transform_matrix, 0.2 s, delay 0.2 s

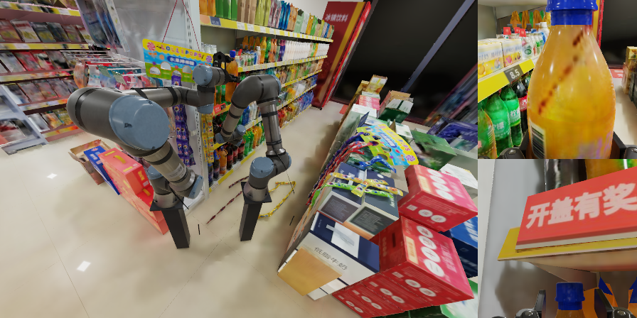R 516 70 794, 29 88 38, 95 -31 0, 49. L 390 -114 1139, 84 -50 -19, -51 -86 0, 69. Camera -576 3 1346, 75 -17 -63, -14 -99 9
right matrix: -0.115 0.949 0.293 0.516 -0.358 -0.315 0.879 0.070 0.927 -0.004 0.376 0.794; gripper: 0.049
left matrix: 0.165 -0.514 0.842 0.390 -0.099 -0.858 -0.505 -0.114 0.981 0.000 -0.192 1.139; gripper: 0.069

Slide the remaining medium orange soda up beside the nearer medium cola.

right matrix: -0.150 0.911 0.384 0.524 -0.338 -0.412 0.846 0.091 0.929 -0.003 0.369 0.794; gripper: 0.050
left matrix: 0.165 -0.514 0.842 0.391 -0.099 -0.858 -0.504 -0.114 0.981 0.000 -0.193 1.139; gripper: 0.029
